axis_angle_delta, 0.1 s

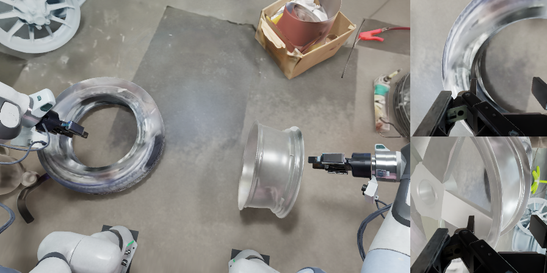R 406 -398 385, 3 83 -55, 1 55 83, 71. L 382 436 334, -1 -34 -94, -1 94 -34, 71. Camera 188 -71 1161, 31 5 -95, 17 -99 0

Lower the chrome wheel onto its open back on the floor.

right position: 0.4 0.0 -1.3; rotation: 0.31 0.95 -0.07 0.9
left position: 0.0 0.0 0.0; gripper: 7.1
